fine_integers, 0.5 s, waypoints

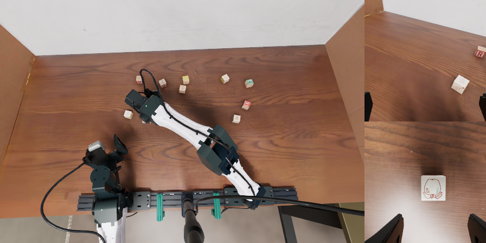R 354 121 83, 35 2 -94, 7 -100 0, 54. L 218 310 157, 91 33 -24, 36 -92 13, 94. Camera 44 15 864, 33 -1 -94, -4 -100 -1
35433,12075,8255,-30801,-1057,-5528,5404,21787,31017,15695,-23109,-5552,-18480,9429

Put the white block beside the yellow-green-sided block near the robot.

37432,12000,4255,-30753,-1081,-5538,5378,21788,31017,15703,-23107,-5551,-18483,9429
